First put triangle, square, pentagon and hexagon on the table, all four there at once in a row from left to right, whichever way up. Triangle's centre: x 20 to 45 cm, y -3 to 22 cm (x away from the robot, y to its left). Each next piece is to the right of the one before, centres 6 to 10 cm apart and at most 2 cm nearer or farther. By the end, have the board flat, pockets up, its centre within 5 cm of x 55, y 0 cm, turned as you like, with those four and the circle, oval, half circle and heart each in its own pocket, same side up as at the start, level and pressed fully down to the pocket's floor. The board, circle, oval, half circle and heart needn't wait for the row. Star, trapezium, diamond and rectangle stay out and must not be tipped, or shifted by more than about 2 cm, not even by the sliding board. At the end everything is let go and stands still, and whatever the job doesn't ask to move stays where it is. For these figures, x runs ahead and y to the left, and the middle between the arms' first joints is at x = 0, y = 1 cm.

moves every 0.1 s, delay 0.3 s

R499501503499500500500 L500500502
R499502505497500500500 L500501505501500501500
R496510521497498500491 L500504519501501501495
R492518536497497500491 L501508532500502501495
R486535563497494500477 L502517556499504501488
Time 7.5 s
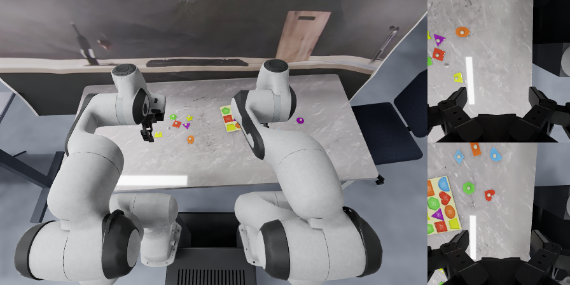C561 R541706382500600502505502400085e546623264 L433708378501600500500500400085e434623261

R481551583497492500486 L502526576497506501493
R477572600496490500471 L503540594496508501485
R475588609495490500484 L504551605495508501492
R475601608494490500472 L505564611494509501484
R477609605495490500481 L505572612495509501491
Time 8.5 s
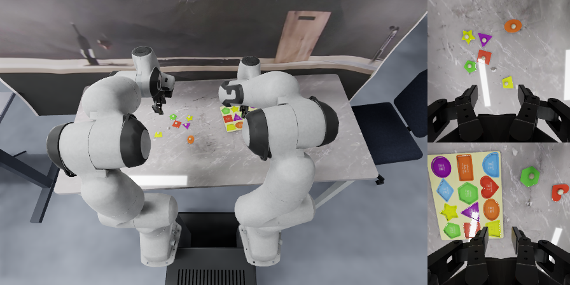C561 R529752433499600501519501402029e542623331 L433733431500600502488502401050e434620320

R499537509501497499500 L502573528499503500500
R499521506 L502563515
R500512505 L502556508
R500506504 L502545506
R500505504 L502538505
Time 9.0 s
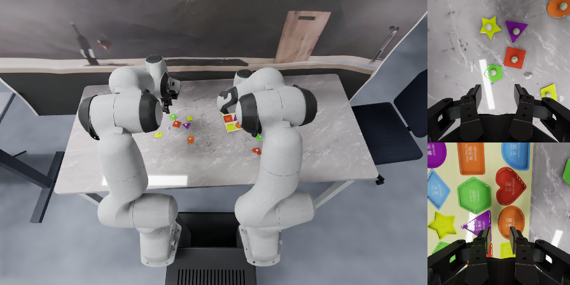C561 R528773438499600499521499402028e540635350 L433760447500600500484500401046e434633347

R500505504 L502529506
R500505504 L502522506
R500505503 L502515506
R500505503 L502511505
R500505503 L502508505
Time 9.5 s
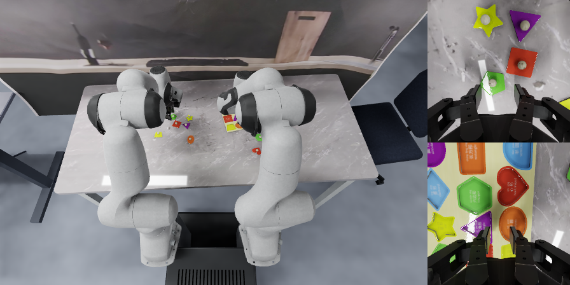C561 R527774439499600500521500402028e540635351 L433775448499600500484500401046e434640354

R500505503 L502508504
R500505503 L502508504
R500505503 L502508504
R500505502 L502508504
R500504502 L502508504
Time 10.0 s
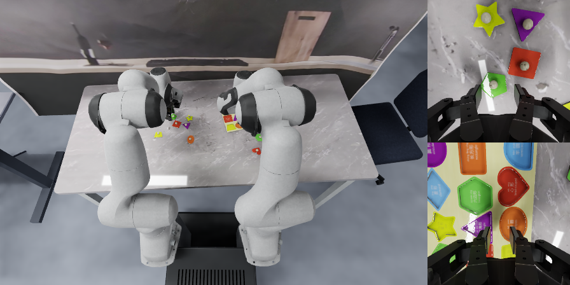C561 R528774439499600500522500402028e540636351 L433775448499600500484500401046e434641355

R500502501 L501507503
L501506503
L501503502
hold
hold
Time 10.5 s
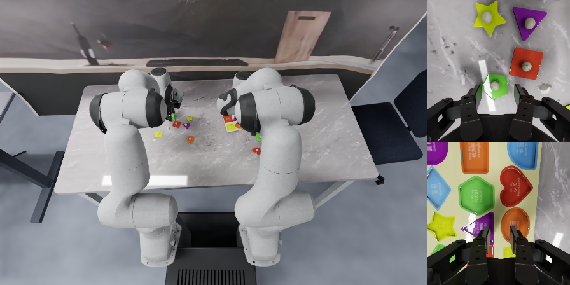C561 R527775440500600500523500403028e540636352 L433777448500600500483500401046e434642356

hold
hold
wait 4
R501502500
R502505501
R502507501
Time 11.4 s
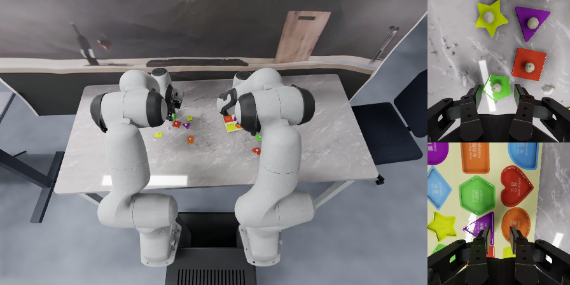C561 R527775440500600500523500403028e540636352 L433778449500600500483500402046e434642357

R501509501
R501509501
R500508501
R500507502
R500505502
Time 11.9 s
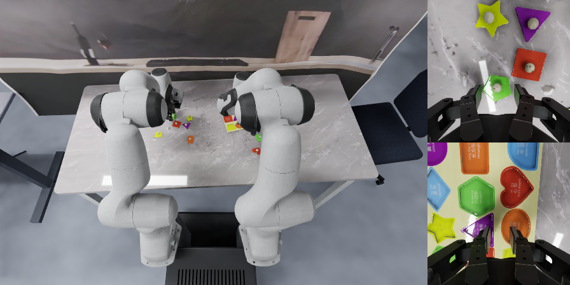C561 R528777440500600500523500403028e540637353 L433778449500600500483500401046e434642357

R500504502
R501503502
R501502502
R501502502
R500502501
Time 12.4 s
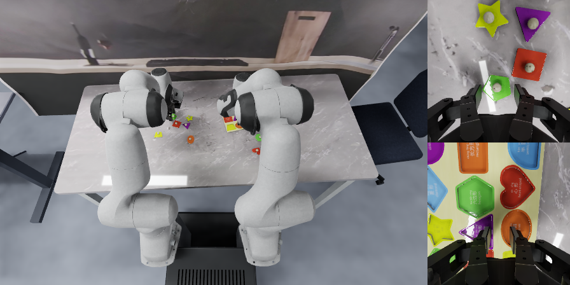C561 R528778440500600500523500403028e540638354 L433778449500600500483500401046e434642357

R500502501
R500502501
R500502501
R500502501
R500502501
R500502501
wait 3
R500501500499500500472
R500500500499500500472
R500500500499500500473
R501500498499500500482
R501500497499500500482
R501500497499500500482
R501500497
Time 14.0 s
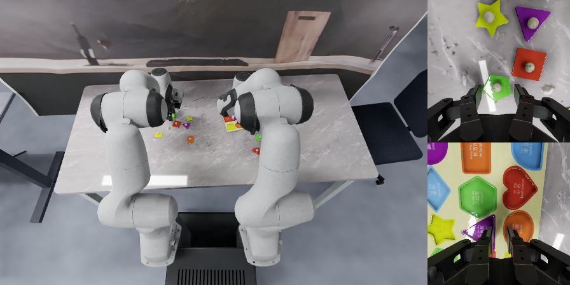C561 R527778441500600500523500403018e540638354 L433777449500600500483500401046e434642357

R501500497
R501500497
R501500497
R501500497
R501500497
R501500497
R501500497
R501500497
R500500497
R500500497
R500495497
R500491497
R500485497
R500480498
R500479499
R499479500
R495480501502502500490
R490482500502503500490
R477484498502508500490
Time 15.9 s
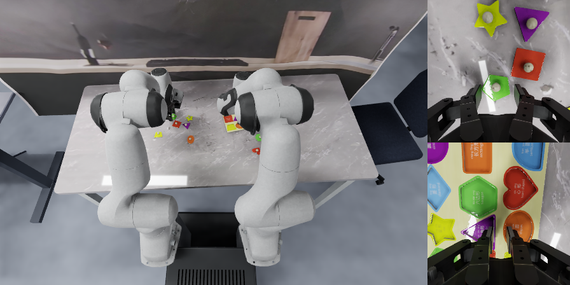C561 R528777440500600498523498403018e539638353 L433777449500600500483500401046e434642357

R464484495502513500490
R448484492502518500490
R438484489502521500490
R433484488502523500490
R432484487502525501490
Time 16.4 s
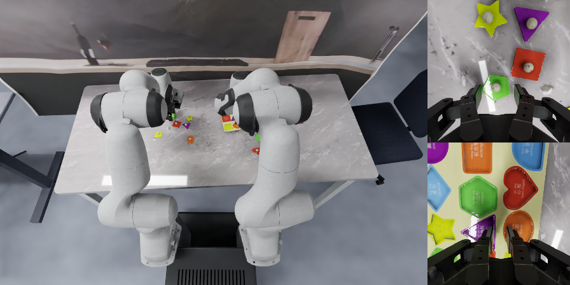C561 R521776439500600498515498401018e536637353 L433777449500600500483500401046e434642357

R436484488502525501490
R440484490502524501490
R451485494501521501490
R460487497501517502490
R474492500501513502490
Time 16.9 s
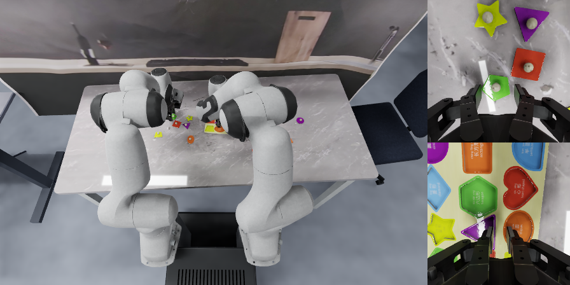C561 R496776432502600499488499401018e527637350 L433777449500600500483500401046e434642357

R484497503501510503490
R491502504501507503490
R493506505501506503490
R492508506501505503490
R490507507502505503490
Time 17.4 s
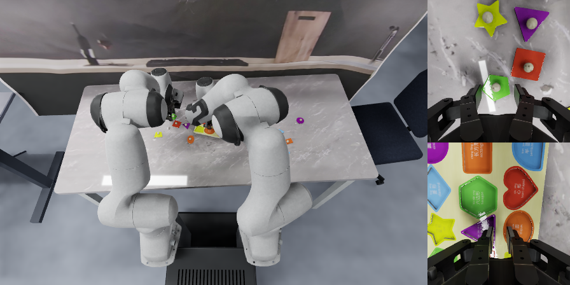C561 R488775430502600499476499403018e523637349 L433777449500600500483500401046e434642357

R489504508502504503490
R490503507502504503490
R490502506502504503490
R490502506502504503490
R490502506502504503490
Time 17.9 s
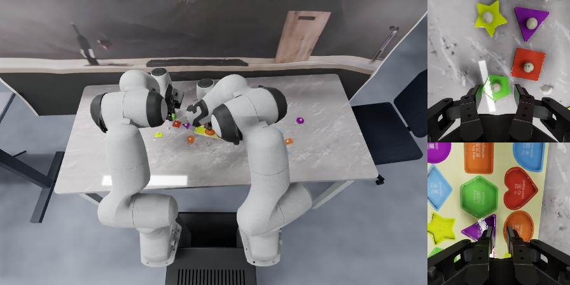C561 R488778430503600498476499403018e522639350 L433777449500600500483500401046e434642357

R490502506502504503490
R490502506502504503490
R490502505502504503490
R491502504502503503490
R493502503501502502490
R494502502
R494502502
R494502501
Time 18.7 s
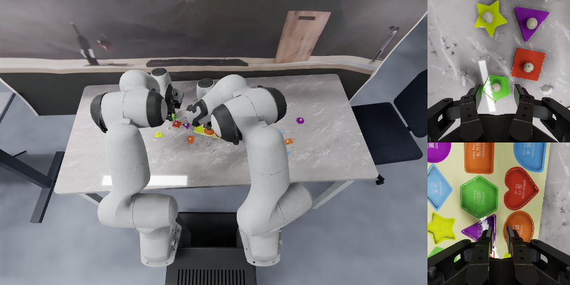C561 R487778431501600499474500403018e522639350 L433777449500600500483500401046e434642357

R495502501
R495502501
R496502501
R496502501
R496502500
R497502500
R497502500
R497502500
R497502500
R498502500
R498502500
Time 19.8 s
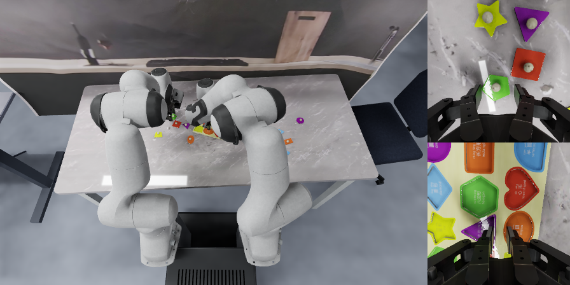C561 R486778432500600500473500404018e522639350 L433777449500600500483500401046e434642357

R498502500
R498502500
R498502500
R499502499
R499502499
R500502499
R500502499
R500501499500501500514 L500500500500500500460
R500500499500501500508 L500500500500500500460
R500500499500500500508 L500500500500500500460
L500500500500500500469
R501492498 L500501499500500500484
R501485497 L500501499500500500488
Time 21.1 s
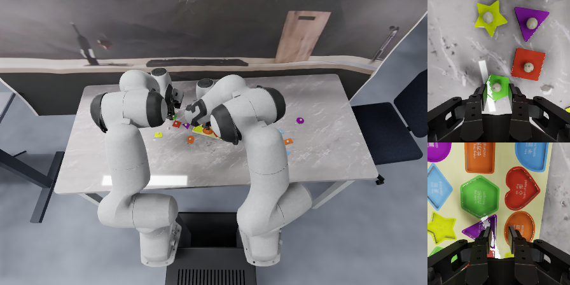C561 R486778432500600500472500404026e521639351 L433777449500600500483500401016e434642357

R501474497 L500494499500500500488
R502463497 L500486499500500500488
R506459496 L500475499
R511457494 L500467498
R533464489 L500469494
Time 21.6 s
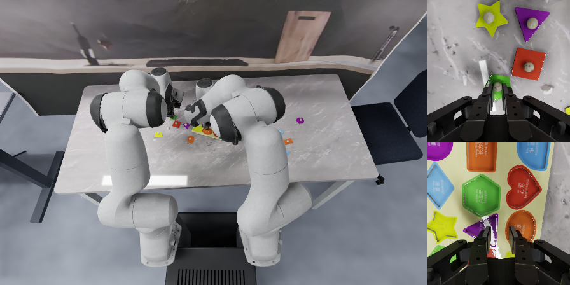C561 R485777432499600501473500404026e522639350 L433776449500600500483500401012e434641356

R554472484 L500475491
R587479474498500499506 L503485479
R612482467498499500506 L506494468
R623481462499498501510 L516499451
R623480458 L525500439
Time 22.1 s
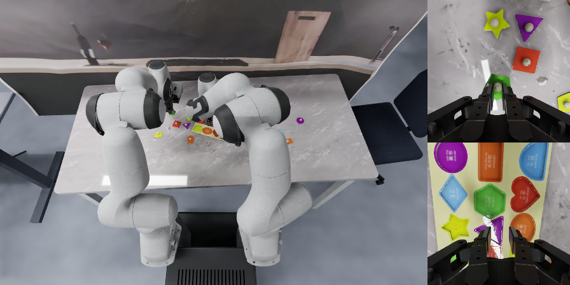C561 R494771433501600500471500404026e526635347 L433767450500600502483502402012e434637351

R608480455501497501508 L540498430
R592482455501497501505 L553496423
R568485458501497501508 L568495420
R551489461501497502500 L578495420
R532493468501497502505 L588498422
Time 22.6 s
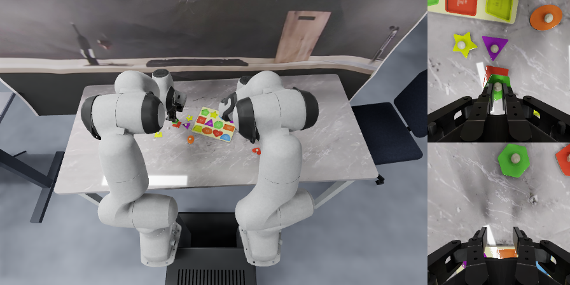C561 R536771426501600499470499405038e538629342 L441768433500600499481499402012e437631344

R520496473501497502500 L594500426
R509499479501496501500 L586504438
R503500484501496501500 L575508451
R501502487501497501500 L549512471
R501504490501497501500 L527515486
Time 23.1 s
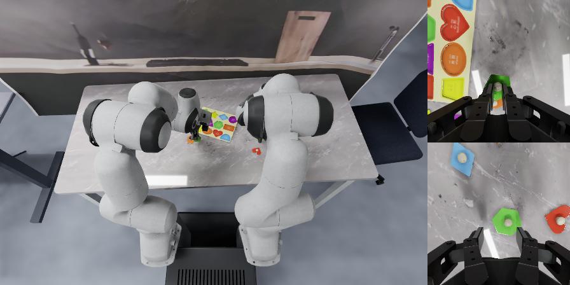C561 R554773417501600499469499405046e545627339 L478768402501600498482498402012e445624330

R501506492501497501500 L510518498
R500507493500496501500 L502522504
R500505494500496501500 L500523505
R499502494500497501500 L501522505
R499499495500497502500 L502519505
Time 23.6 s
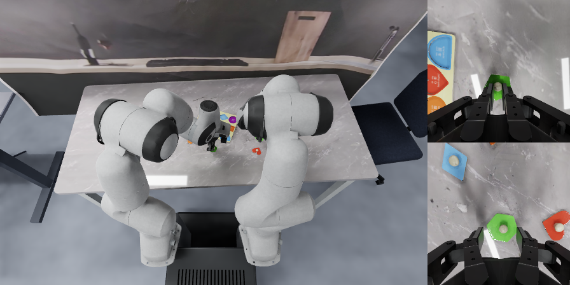C561 R555776415501600500470500405046e545627340 L491771394501600499482499402012e450624328

R499497496500497502500 L503516506
R499495496500497502500 L503512506
R499495497500497501500 L503509507
R499495497500497501500 L504508507
R499495497500496501500 L504507507
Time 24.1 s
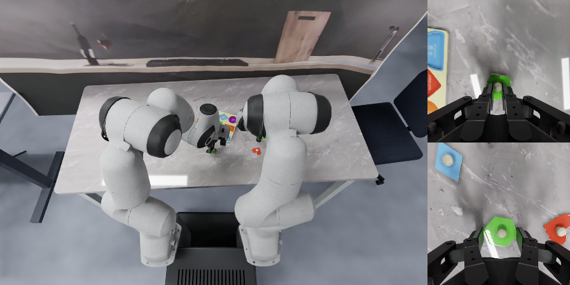C561 R555778414501600499469500405046e544628342 L491775393501600499482499402012e451625331

R499495497500496501500 L504507507
R499495497500496501500 L504507507
R499495497500497501500 L504507507
R499495497500497501500 L504507507
R500495497500497501500 L504507506
R500495497 L504506505
R500495497 L503504504
R500495497 L502502503
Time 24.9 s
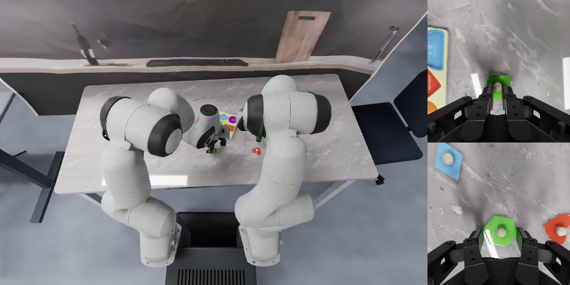C561 R555778414501600499470500404046e544628342 L491776394500600500483500402012e451626332

R500495497
R501495497
R501495497 L499501498
R501494497 L499501498
R500494497 L499501498
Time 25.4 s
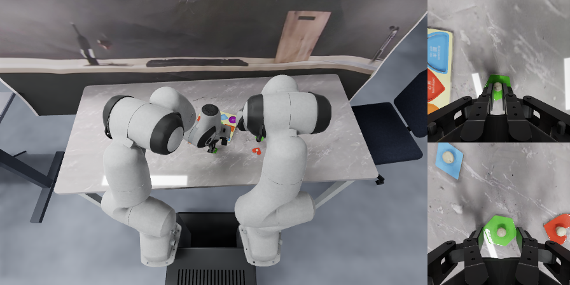C561 R554778414501600499472499404046e545628342 L492777395500600501483501401012e452627334

R499494497 L499501498
R499494497 L499501498
R499494497 L499501498
R499494497 L499501498
R500494497 L499501498
R500495497 L499501498
R500496496 L499501498
R499498495 L499501498
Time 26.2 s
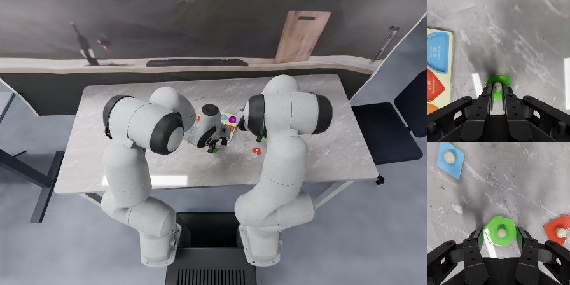C561 R555778415500600500472500404046e545628342 L492777395500600501483501401012e452627334

R499499495 L499501498
R499499495 L499501498
R500499495 L499501498
R500499495 L499501498
R500498496 L499501498
R500498497 L499501498
R500498497 L499501498
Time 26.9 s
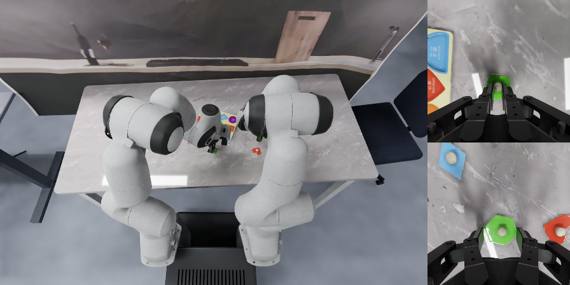C561 R555777414500600500472500404046e545628341 L492777395500600501483501401012e452627334

R500499497 L499501498
R500499497 L499501498
R500499497 L499501498
R500499497 L499500498499500500522
R500499497 L499499498499500500522
R500499497500500500460 L499499498499500500522
R500499498500500500460 L499498498499500500514
R500499499500500500460 L499490499
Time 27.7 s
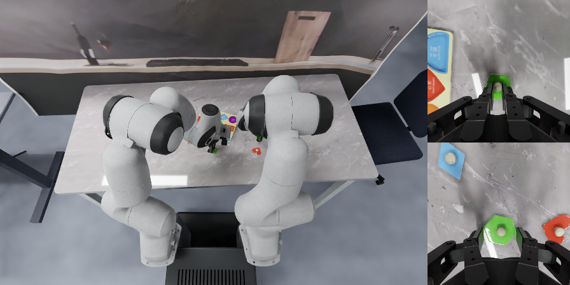C561 R555777414500600500472500404046e545628341 L492777395500600500483500401020e452627334

R500499500500500500470 L499482500
R500500500500500500486 L499471500
R500500500500500500488 L499460500
R500493500500500500488 L498458503
R500486500500500500488 L497459506
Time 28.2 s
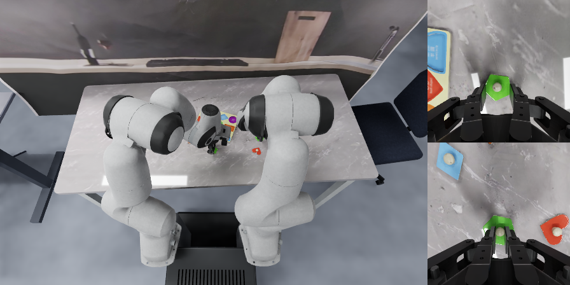C561 R555777414500600500472500404012e545627340 L491777395499600499483499401034e452626333

R500476500 L485466516
R501468500 L473475525
R499470498 L453481541
R498475496 L438484555
R486486489 L428486566500501498507
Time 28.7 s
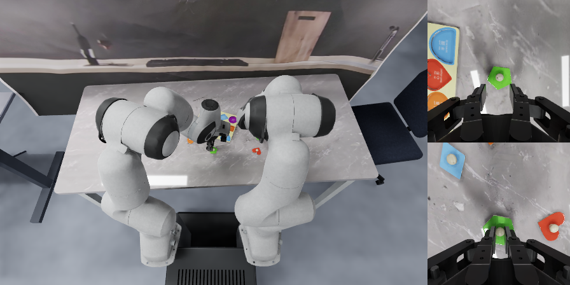C561 R554772414499600499472499404012e545625337 L488770397498600500484499401034e448624330

R473495484 L425489572500501498507
R448501475 L428494573500501497510
R428503469 L433498572499501497500
R415505465 L446503563499501497505
R412505464 L457505555499501497500
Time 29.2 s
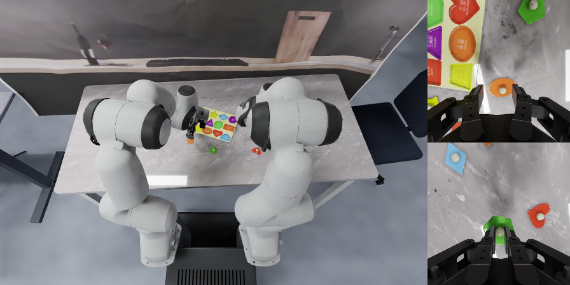C561 R550766411498600499473499404012e545622330 L462768415497600500484500401041e442625334

R427508470503501498490 L476507540500502496500
R442510476503501499490 L490507528500502496500
R466513487503502499490 L500506518500502496500
R482515496502502499490 L505504513501501496500
R493517502502502499490 L506501511501501496500
